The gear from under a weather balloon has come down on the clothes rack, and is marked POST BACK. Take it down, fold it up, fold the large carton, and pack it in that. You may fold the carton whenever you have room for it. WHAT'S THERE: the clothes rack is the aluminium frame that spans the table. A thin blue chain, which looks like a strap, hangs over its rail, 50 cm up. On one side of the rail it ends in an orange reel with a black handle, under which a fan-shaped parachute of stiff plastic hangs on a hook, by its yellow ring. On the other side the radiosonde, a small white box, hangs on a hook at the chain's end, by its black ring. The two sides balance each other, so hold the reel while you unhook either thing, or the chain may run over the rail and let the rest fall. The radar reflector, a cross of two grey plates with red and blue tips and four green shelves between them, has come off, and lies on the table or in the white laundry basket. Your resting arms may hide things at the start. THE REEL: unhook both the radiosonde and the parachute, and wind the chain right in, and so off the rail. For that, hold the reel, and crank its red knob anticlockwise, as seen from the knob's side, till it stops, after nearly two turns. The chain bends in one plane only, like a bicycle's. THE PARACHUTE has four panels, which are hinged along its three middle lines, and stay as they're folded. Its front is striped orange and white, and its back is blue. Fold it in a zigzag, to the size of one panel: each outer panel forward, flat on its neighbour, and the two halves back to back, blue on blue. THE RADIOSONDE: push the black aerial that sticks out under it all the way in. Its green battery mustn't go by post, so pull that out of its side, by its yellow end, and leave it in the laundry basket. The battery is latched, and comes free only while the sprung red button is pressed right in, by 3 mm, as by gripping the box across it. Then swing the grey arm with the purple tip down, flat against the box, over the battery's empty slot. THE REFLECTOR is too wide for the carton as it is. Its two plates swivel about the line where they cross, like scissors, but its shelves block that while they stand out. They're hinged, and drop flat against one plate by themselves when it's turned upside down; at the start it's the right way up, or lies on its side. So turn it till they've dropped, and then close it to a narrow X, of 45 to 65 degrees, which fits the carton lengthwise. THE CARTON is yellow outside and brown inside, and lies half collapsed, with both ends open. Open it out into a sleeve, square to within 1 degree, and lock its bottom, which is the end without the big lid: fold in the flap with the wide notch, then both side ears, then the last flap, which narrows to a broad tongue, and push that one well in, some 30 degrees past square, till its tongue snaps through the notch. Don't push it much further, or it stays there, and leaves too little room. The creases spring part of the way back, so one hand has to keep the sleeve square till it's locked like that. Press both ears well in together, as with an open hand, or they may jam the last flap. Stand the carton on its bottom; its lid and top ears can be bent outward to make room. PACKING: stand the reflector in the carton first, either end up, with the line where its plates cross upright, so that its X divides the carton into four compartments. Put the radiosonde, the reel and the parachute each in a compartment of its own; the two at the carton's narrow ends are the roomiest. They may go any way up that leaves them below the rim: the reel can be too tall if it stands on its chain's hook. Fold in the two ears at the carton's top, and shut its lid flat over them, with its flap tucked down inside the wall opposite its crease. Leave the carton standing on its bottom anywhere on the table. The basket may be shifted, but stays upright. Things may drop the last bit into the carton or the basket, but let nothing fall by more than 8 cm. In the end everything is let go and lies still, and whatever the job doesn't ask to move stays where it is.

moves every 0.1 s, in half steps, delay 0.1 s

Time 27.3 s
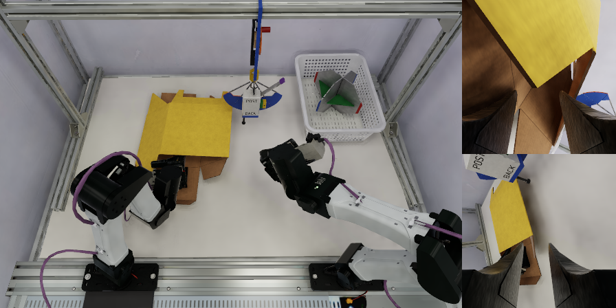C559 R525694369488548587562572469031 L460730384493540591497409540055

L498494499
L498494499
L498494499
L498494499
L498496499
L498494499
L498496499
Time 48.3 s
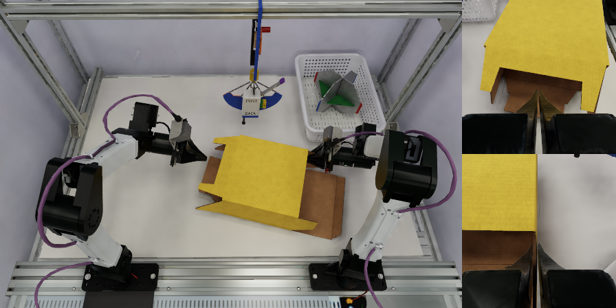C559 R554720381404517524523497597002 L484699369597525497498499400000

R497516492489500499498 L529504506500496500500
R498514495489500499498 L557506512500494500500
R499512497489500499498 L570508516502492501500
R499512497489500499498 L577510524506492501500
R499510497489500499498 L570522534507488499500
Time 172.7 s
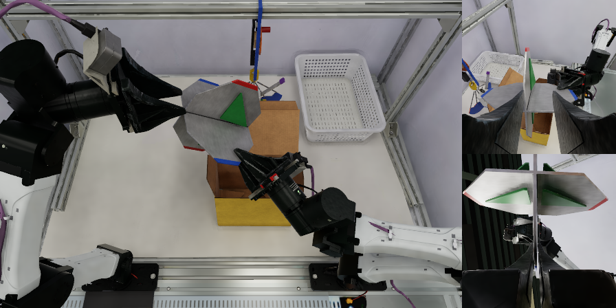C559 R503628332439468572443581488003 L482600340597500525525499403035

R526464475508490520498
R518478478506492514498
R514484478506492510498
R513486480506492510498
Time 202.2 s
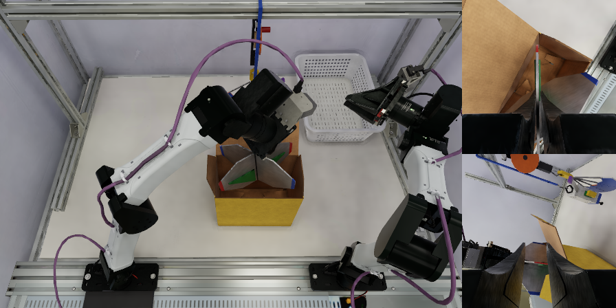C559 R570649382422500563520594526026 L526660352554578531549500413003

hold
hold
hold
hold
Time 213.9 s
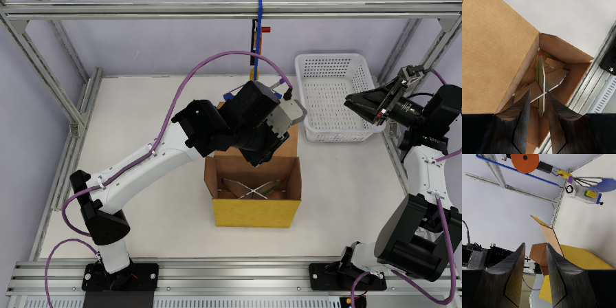C559 R570649382422500563521594526030 L523662350559574533549500413021

R453550548558482462520 L508418533498500422511
R442558556568478456500 L507392544502496404500
R442554556576478454500 L525368538502498395500
R445546555581480452500 L547352531504502392500
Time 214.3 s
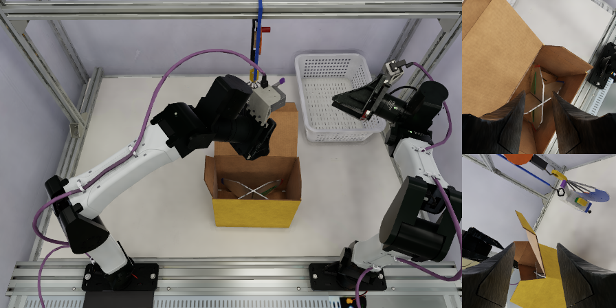C559 R564658388416499554529584546054 L521658355574557534552482416033

R446542556587480450500 L565340531500512396500
R445542555587480450500 L566340534496522403500
R444546556584478451500 L548364563498530420500
R444554556581478452500 L534400592503534434500
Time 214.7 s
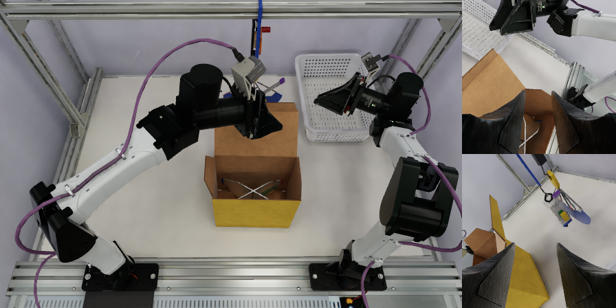C559 R556665397410500544537553576054 L528640362592520533538459417033

R445562555577478452500 L510448616512534455500
R444568552574478453500 L488480618522532466500
R460552533551484466500 L471496609533528476500
R474538516530490477500 L459500600539526482500
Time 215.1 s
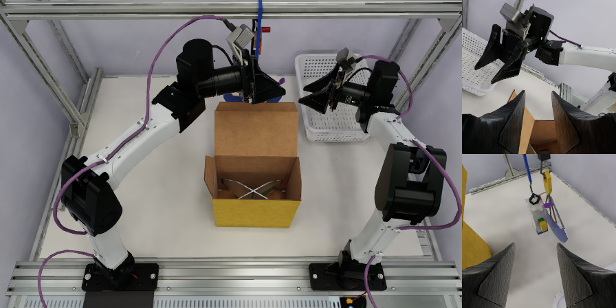C559 R548672406407505535535512593054 L530638383597500524521452415033

R489524499513496489500 L445512593545522487500
R493512496505498494500 L434524588547518493500
R493506496 L423542584547514497500
R491504495 L418550584549512501500
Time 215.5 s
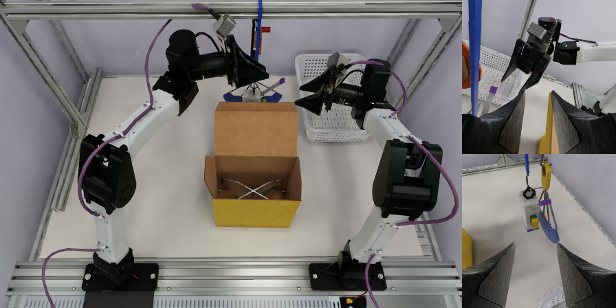C559 R547675408406508534534500594054 L522643400598492516512463408033

R492504494 L417556583551510502500
R490502493 L405568606542500501500
R490502493 L392584622534494504500
R490502493 L384598636522488505500
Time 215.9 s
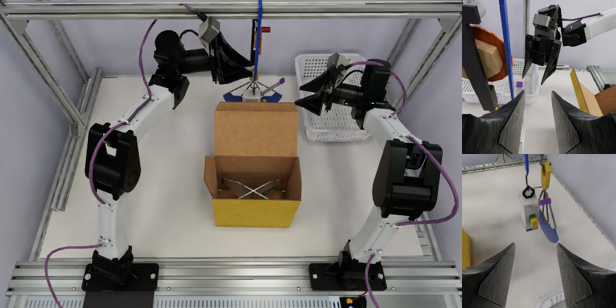C559 R547675408406508534534499594054 L513647407599488501500495400033

R490502493 L406590616500484504500
R490502493 L426580595477480501500
R492502494 L446564569463478501500
R491500495 L464542551458480499500
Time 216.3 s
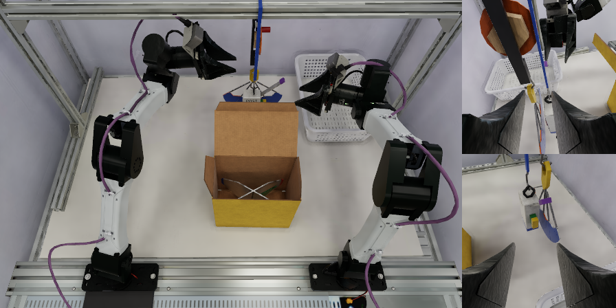C559 R546676407406509534534500594054 L503655418599490499500514401033

R495498497 L485522528476488499500
R496498498 L499514515485492499500
R498496499 L500514513488494498500
R498496499 L500514513489494499500
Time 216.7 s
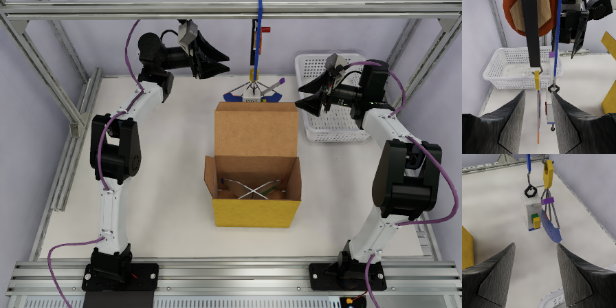C559 R546676407406509534534501594054 L500658422599490504504503400033

R498496499 L500512513492494498500
R498496499 L500512513492494498500
R498496499 L500512513492494498500
R498496499 L500512513492494498500
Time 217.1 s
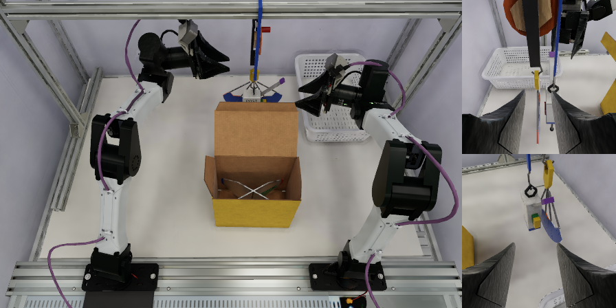C559 R546676407406509534534501594054 L500658422599490504504502400033

R498496499 L500512513492494498500
R498496499 L500512513494494499500
L500512513494494499500
L501514512494494499500
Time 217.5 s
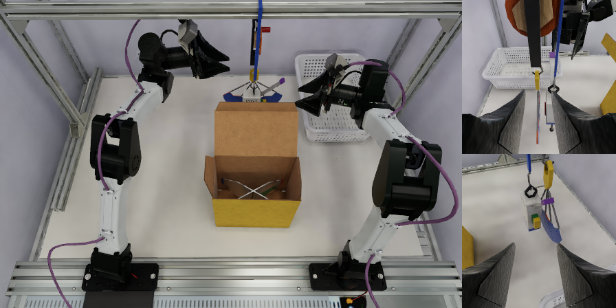C559 R546676407406509533534501594054 L500658422599490505505502400033

L501514512494494499500
L499514511494496499500
L500514509494496499500
L500514509496496500500
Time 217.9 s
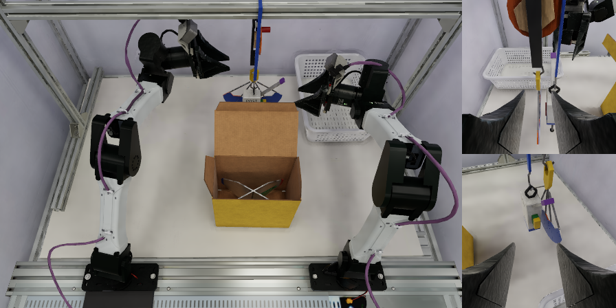C559 R546676407406509533534501594054 L500658422599489506506501400033

L500514509496496500500
L500514509496496500500
L500514509496496500500
L500514509496496500500
L500514509496496500500
L500514509496496500500
L501514507
L500514504
L500514504
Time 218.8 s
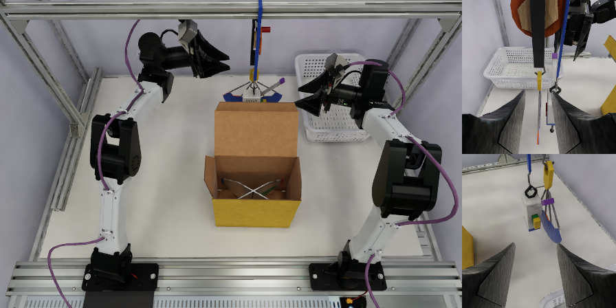C559 R546676407406509533534501594054 L500658423599489507507500400033

L501514503
L501512503
L499512502
L499512502
L499512502
L499512502
L499512502
L511510501
L521506502
L531500500
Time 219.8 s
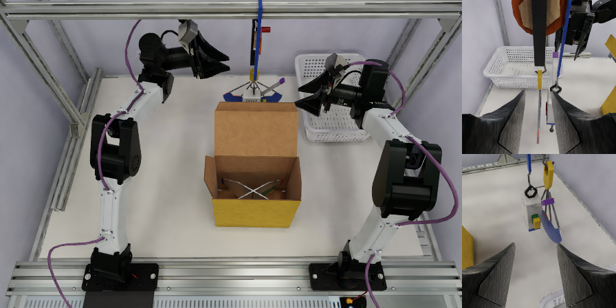C559 R546676407406509533534501594054 L500659424599489508508499400033

L536496501
L541488499
L540480501
L539474502507498499500
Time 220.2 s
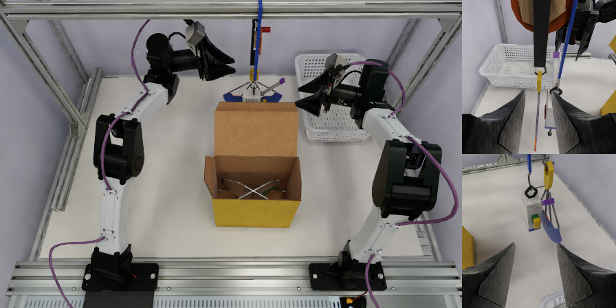C559 R546676407406509533534501594054 L504661424599490508508496400033

L539474502507498499500
L543476504505498498500
L543478504
L542480506
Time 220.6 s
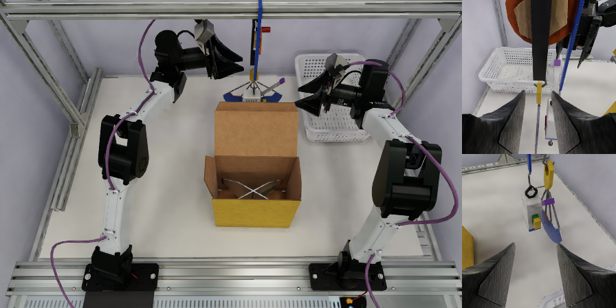C559 R546676407406509533533501594054 L510660424599490509509497400033

L536482505
L529480504
L518478500507500499500
L516478499507500499500
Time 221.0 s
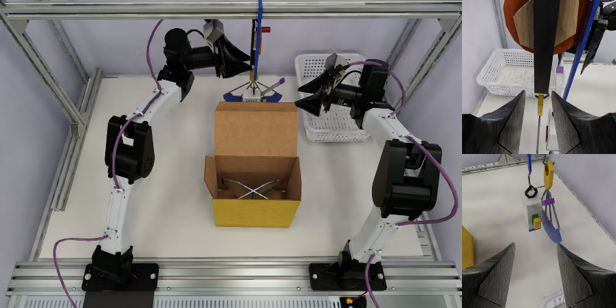C559 R546676407406509533533501594054 L515660425599490509509496401033

L517478498507500499500
L522476498507502499500
L526476498507502499500
L522478496507502499500
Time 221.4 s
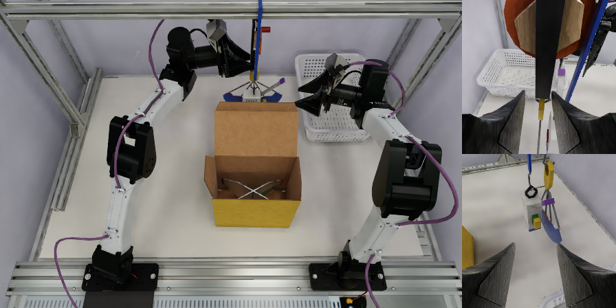C559 R546676407406509533533501594054 L517659425599491510510496401033

L513480496507502499500
L507480495507502499500
L504478497508502497500
L505478496508502497500
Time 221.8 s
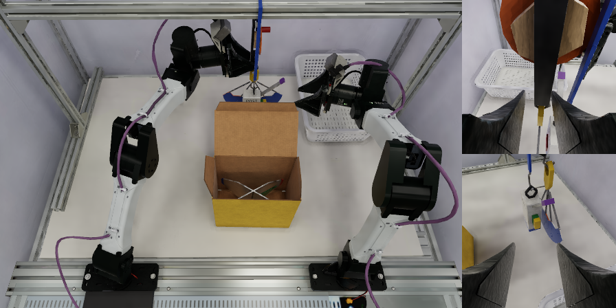C559 R546676407406509533533501594054 L519660425599491510510495401033

L503478495508502497500
L503476495508502497500
L503476495508502497500
L503476495508502497500
L503476495508502497500
L503476495508502497500
L503478495508502497500
L503482495507502499500
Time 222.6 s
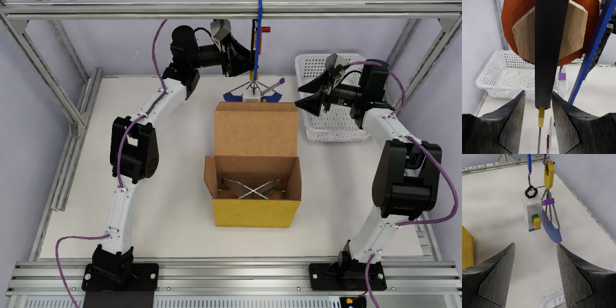C559 R546676407406509533533501594054 L519659426599491510510496401033

L503490495
L503494495
L503496495
L502496496
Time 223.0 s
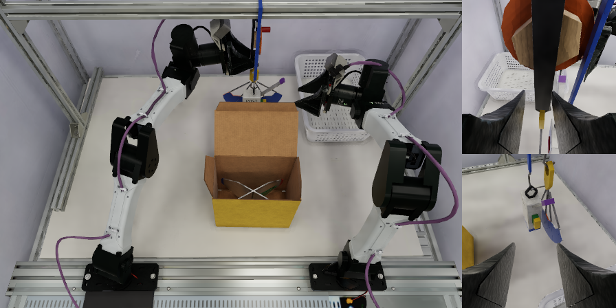C559 R546676407406509533533501594054 L519657426599490510510498401033

L503496495
L503496495
L503498495
L502498496
L500498496
L500498496
L500498496
L500498496
L502498496
L500498496501502498467
L500498496500502500467
L500498496500502500478
L500498496500502500482
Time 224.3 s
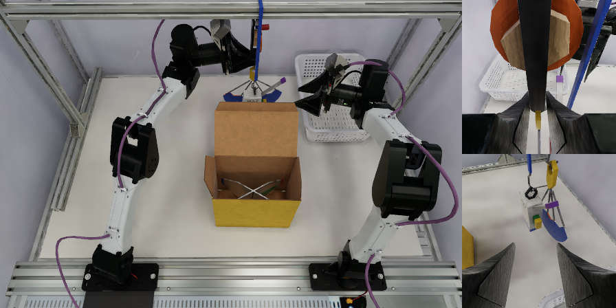C559 R546676407406509533533501594054 L519657426599490510510499400018

L500498496500502500482
L500498496500502500482
L500498496
L502498496
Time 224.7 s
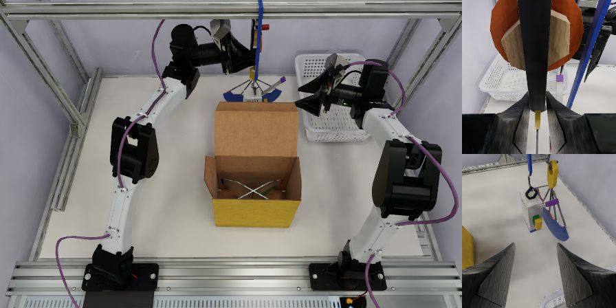C559 R546676407406509533533501594054 L519657426599490510510499400018

L500498496
L500498496
L500498496
L500498496
L500498496
L502498496
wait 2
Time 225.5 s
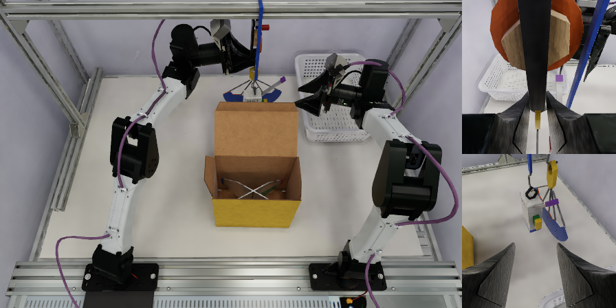C559 R546676407406509533533501594054 L519657425599490509509499400018

hold
L499506502
L500514504
L500522509
L498528512
L498536517
L497544519
L499544515495500502490
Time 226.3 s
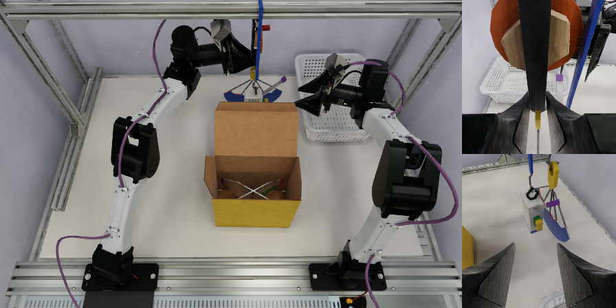C559 R546676407406509533533501594054 L520657426599489508509502400018

L498550517490500502490
L497556519487500503490
L497558519487500504490
L496564521484500505490
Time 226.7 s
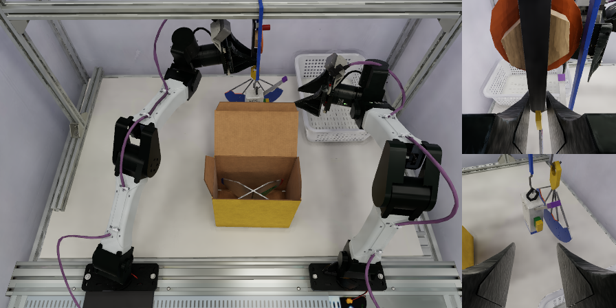C559 R546676407406509533533501594054 L520657426599487508508506401018

L495570522483500507490
L495576522481500506490
L493576521481500506490
L494574520478500507490
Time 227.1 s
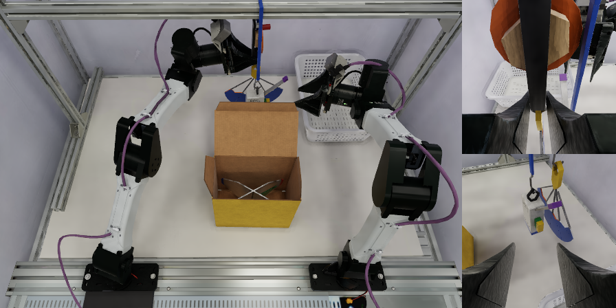C559 R546676407406509533533501594054 L520657427599486507508509401018

L493574519478500509490
L493576519476500508490
L493576519476500508490
L493576519476500508490
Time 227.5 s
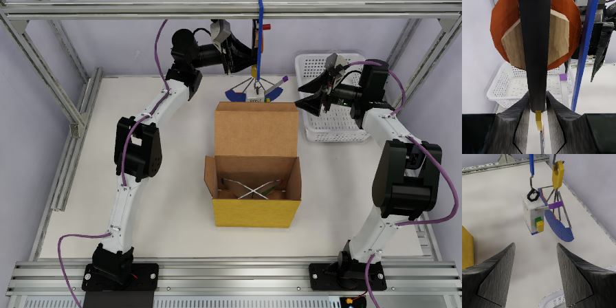C559 R546676407406509533533501594054 L520657427599485507508509401018

L493576519476500508490
L493574519476500508490
L493574519476500508490
L493574519477500510490
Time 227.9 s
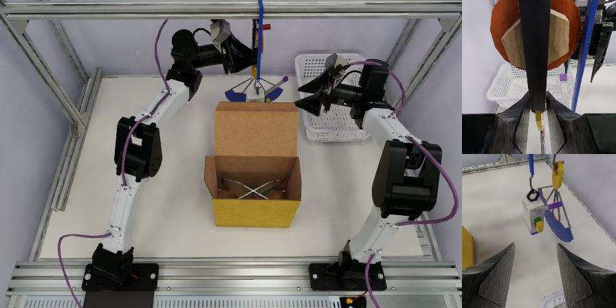C559 R546676407406509533533501594054 L520657427599485507508509401018

L493574519477500510490
L493574519477500510490
L493552517485496508490
L495532518494492508490
L496512516500490509490
L497492514507488508490
